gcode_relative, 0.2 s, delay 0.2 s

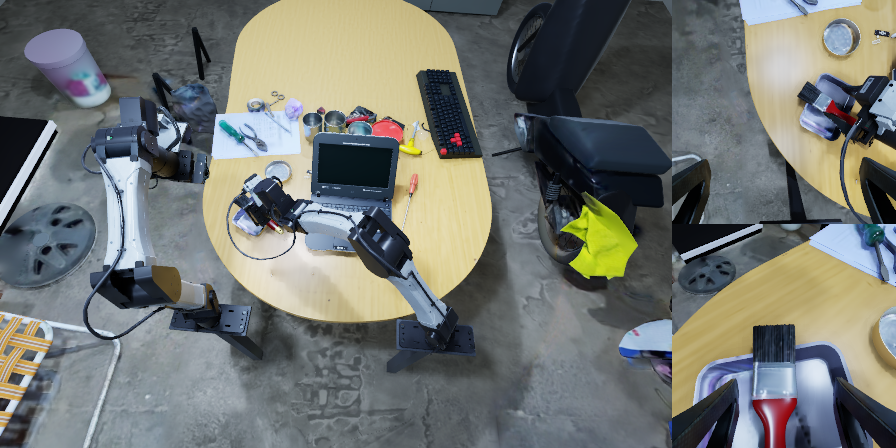R 335 237 78, 48 65 -59, 81 -59 0, 64. L 275 354 300, 43 -1 -90, 0 -100 1, 98. Camera -198 -31 987, 47 2 -88, 8 -100 2

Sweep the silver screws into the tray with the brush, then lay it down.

T1 G91 G1 X0.3 Y0.0 Z-0.6 A0.0 B0.0 C0.0 S63.7
